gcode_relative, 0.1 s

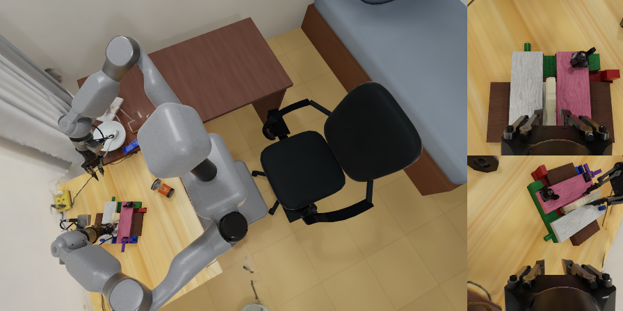R 465 -269 133, 29 42 -86, 70 52 49, 27. L 505 -55 47, -12 -23 -97, -90 43 1, 26. Camera -7 210 1188, -13 -28 -95, -90 43 0

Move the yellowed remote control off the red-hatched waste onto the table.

T1 G91 G1 X0.0 Y0.0 Z0.0 A0.0 B0.0 C0.0 S25.6
T2 G91 G1 X0.0 Y0.0 Z0.0 A0.0 B0.0 C0.0 S20.1
